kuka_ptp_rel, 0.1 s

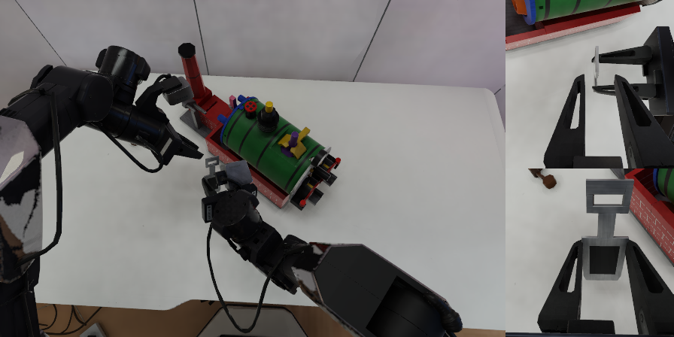R joints 54 140 -67 -46 -17 28, 378 97 111, 76 51 -41, 42 -86 -29, 35. L joints -12 133 -109 52 -40 30, 409 130 185, 4 -65 -76, -75 -51 41, 26. Camera 146 11 729, 39 1 -92, 4 -100 0

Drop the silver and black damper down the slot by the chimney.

R: PTP_REL {A1 0.05, A2 0.05, A3 -0.05, A4 -0.02, A5 -0.05, A6 -0.02}
R: GRIP(0.0)
L: GRIP(24.6)
